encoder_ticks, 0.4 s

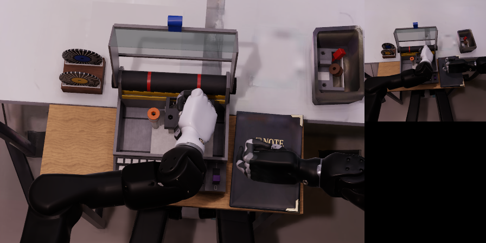R joints -65 -60 79 -12 -88 -6 -30, 432 -166 160, 56 30 -77, -35 93 10, 23, tips -28 93 160, -33 138 175, -34 100 113, -51 109 108, -69 116 101. L joints -71 10 -74 11 71 28 -64, 512 -40 115, 31 49 -82, 81 -59 -5, 17, tips -11 113 151, -9 160 146, 8 124 97, 22 122 94, 44 125 93. Camera 157 -28 1267, 28 -1 -96, -2 -100 0
1303,1362,2950,1911,1049,1974,1706,23,-28,93,160,-33,138,175,-34,100,113,-51,109,108,-69,116,101,1244,2166,1204,2170,2853,2366,1317,17,-11,113,151,-9,160,146,8,124,97,22,122,94,44,125,93

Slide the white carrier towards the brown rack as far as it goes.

1303,1362,2950,1911,1049,1974,1706,29,-28,94,160,-33,138,175,-34,100,113,-51,109,108,-69,116,101,1229,2197,1212,2134,2820,2331,1341,24,-11,113,151,-9,160,146,8,124,97,22,122,94,44,125,93
